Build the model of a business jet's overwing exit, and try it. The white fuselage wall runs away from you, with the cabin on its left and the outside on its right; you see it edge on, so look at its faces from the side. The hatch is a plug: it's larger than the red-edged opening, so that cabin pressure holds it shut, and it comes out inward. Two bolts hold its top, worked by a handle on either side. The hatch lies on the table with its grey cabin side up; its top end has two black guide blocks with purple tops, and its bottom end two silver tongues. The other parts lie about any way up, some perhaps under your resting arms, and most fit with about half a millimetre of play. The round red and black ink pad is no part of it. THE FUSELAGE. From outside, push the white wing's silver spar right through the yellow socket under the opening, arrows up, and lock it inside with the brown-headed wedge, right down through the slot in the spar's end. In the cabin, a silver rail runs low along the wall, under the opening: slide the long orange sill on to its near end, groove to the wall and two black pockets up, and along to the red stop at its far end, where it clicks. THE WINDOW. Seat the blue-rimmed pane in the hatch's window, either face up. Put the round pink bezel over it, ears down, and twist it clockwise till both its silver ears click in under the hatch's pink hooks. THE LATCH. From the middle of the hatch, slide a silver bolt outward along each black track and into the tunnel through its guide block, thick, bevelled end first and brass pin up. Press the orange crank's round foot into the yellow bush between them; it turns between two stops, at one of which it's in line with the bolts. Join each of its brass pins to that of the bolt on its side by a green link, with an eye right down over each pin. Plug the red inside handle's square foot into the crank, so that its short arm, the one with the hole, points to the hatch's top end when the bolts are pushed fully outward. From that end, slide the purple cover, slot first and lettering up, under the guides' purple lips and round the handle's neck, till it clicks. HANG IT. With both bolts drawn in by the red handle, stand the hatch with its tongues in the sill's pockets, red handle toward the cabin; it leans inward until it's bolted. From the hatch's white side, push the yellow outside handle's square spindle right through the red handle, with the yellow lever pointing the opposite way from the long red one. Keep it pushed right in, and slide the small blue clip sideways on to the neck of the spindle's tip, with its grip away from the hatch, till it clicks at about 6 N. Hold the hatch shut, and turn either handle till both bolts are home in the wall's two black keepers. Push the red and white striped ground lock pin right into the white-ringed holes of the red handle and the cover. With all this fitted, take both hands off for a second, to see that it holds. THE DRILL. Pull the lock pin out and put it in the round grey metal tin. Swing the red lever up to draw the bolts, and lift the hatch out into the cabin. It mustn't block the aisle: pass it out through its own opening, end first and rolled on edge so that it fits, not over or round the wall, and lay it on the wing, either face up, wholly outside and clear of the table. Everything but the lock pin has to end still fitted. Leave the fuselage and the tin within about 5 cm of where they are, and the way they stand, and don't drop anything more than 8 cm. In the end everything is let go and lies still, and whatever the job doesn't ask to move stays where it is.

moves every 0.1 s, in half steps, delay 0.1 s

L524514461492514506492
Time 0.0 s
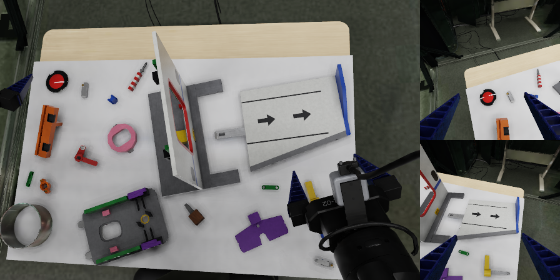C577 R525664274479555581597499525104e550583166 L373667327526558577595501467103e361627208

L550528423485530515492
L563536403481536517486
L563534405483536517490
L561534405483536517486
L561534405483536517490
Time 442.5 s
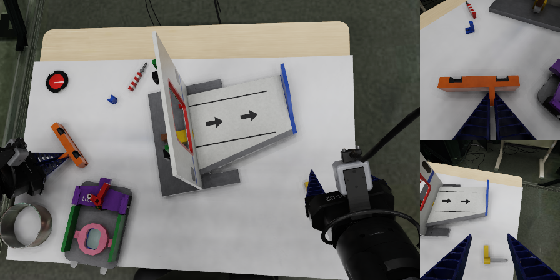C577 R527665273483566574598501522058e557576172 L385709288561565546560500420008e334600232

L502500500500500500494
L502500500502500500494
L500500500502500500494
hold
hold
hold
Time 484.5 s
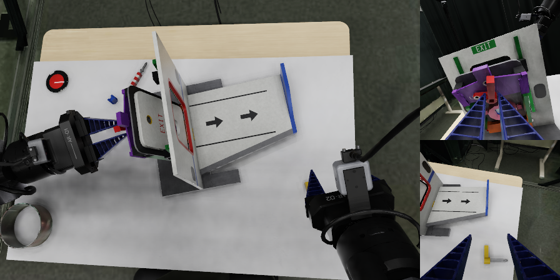C577 R527665273483566574598501522058e557576172 L438664293596482523527529408021e359620240

L504496502
L504496502
L504496502
L504496502
L502498502
L502498502
hold
L504496500
L504496500
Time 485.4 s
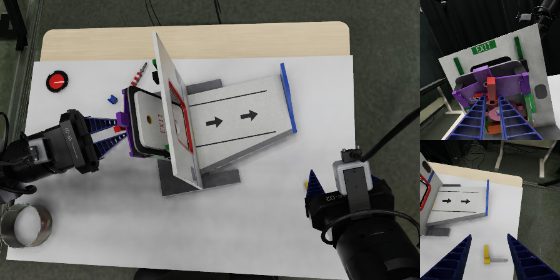C577 R527665273483566574598501522058e557576172 L438664294596482522527529408021e359620240

hold
hold
hold
L500500500500500500480
L500500500500500500480
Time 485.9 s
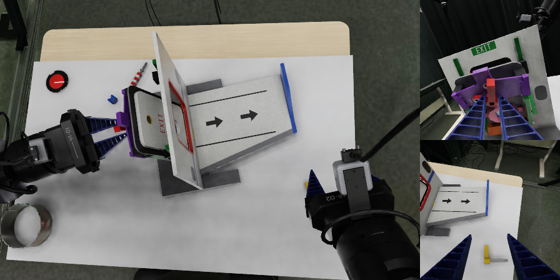C577 R527665273483566574598501522058e557576172 L439664294596482522527529408021e359620240

L500500500500500500491
L500500500500500500491
L500500500500500500491
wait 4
L508496502496502504491
L516492503490504508491
L516492501490504508491
L516494499496502508491
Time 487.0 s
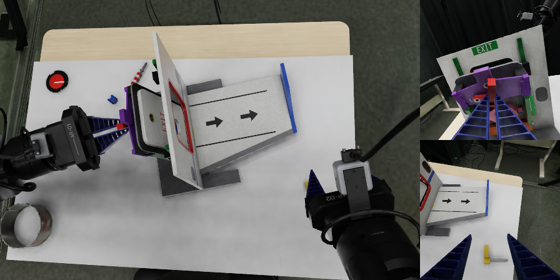C577 R527665273483566574598501522058e557576172 L441663295597486522525526407010e356618241

L514494497498502508491
L514494497498502508491
L514496497499502510491
L512496497498502508491
L506498498
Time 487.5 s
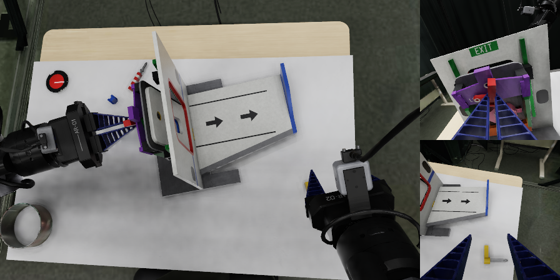C577 R527665273483566574598501522058e557576172 L444661295597494522522526406010e351614241

hold
hold
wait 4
L504498500500500504491
L510496499498500508491
L512496499498500506491
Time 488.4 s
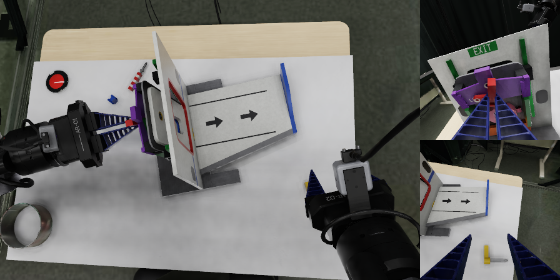C577 R527665273483566574598501522058e557576172 L444661295598496521521526406010e349613241

L512496501498500506491
L512496501498500508491
L510496501500500508491
L512496499500500508491
L514496501498500508491
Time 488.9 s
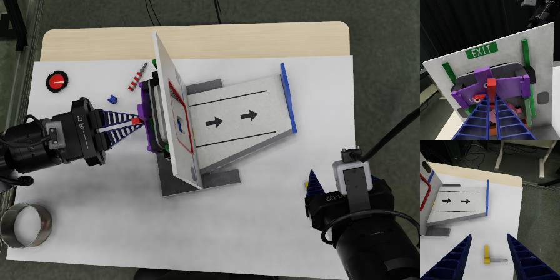C577 R527665273483566574598501522058e557576172 L447660295598503521520527406010e347610242

L512496501498500506491
L510496501498500506491
L512496501498500508491
L512496501500500508491
L510496499500502506491
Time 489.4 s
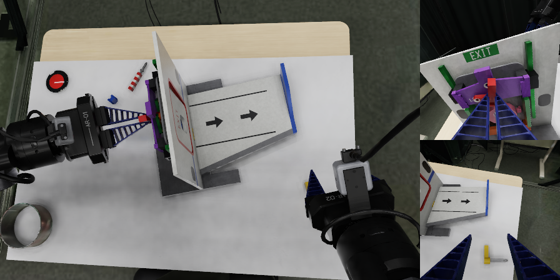C577 R527665273483566574598501522058e557576172 L450659296597511522518527405010e345607244

L508498500498502506491
L508498502
L510498501500500504491
L510498501500500506491
L510498499498500506491
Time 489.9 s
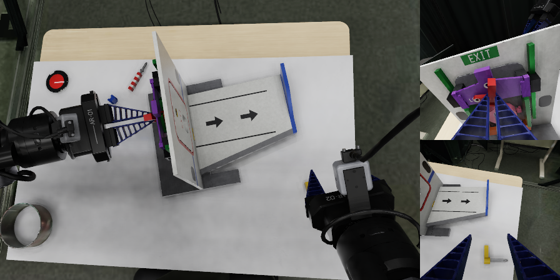C577 R527665273483566574598501522058e557576172 L452659296597515521516527405011e344605246

L500500500500500500491
L500500500500500500491
hold
hold
hold
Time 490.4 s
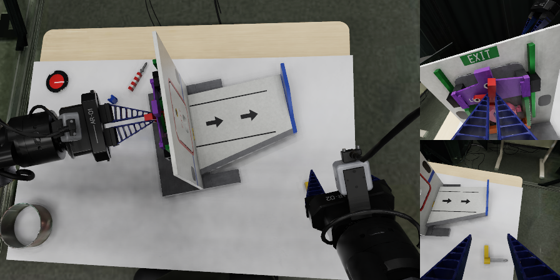C577 R527665273483566574598501522058e557576172 L452659296596517521516527405011e344604246

hold
L500500498512500501491
L502502498524500505491
L502502496526498505491
L502502496526498505491
L500502498526500505491
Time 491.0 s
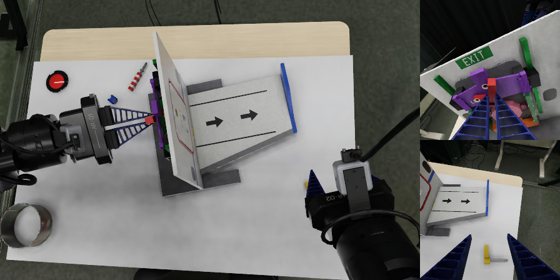C577 R527665273483566574598501522058e557576172 L452659296596517523514543411011e344606243

L500502498526500503491
L500502496526498503491
L502504496526498505491
L502504498528500505491
L500504498528500505491
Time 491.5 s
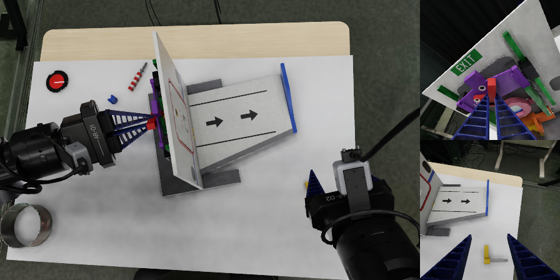C577 R527665273483566574598501522058e557576172 L453659295595515527512565425011e344611237

L500504498526498503491
L500502498526498503491
L500504498526498505491
L500504498526500505491
L500504498526500505491
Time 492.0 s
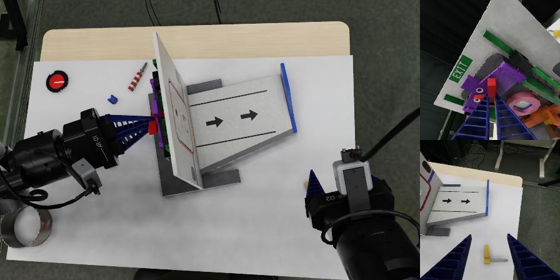C577 R527665273483566574598501522058e557576172 L453660295595511531508582444011e347615231

L500504498528500505491
L500504498526498503491
L500506498526498503491
L500506498526500505491
L500506498526500505491
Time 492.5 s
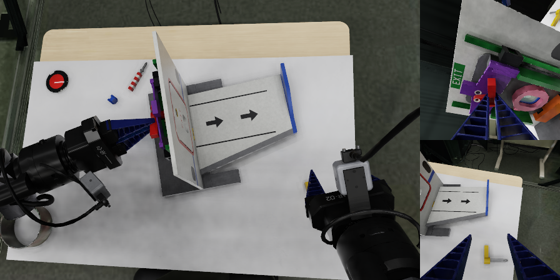C577 R527665273483566574598501522058e557576172 L453660294594507533505594466011e350619226

L500506498528498505491
L500506498528498505491
L500506500526500505491
L500506500526500505491
L500506500526500503491
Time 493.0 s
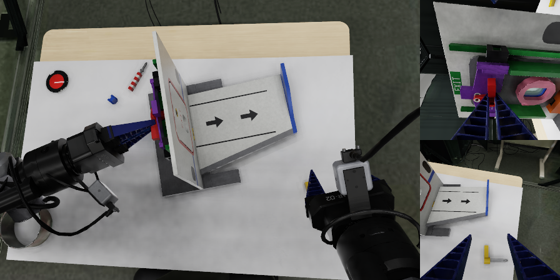C577 R527665273483566574598501522058e557576172 L453661294594503534500600492011e354623222

L500506500526498503491
L500504500514498503491
hold
hold
hold
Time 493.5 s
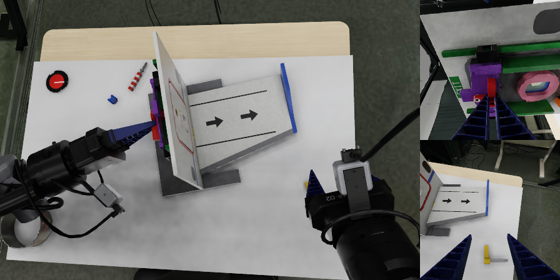C577 R527665273483566574598501522058e557576172 L453661294594500535498600506011e357625221

hold
L498502498494500498491
L498500498486500497491
L498502498490500499491
hold
hold
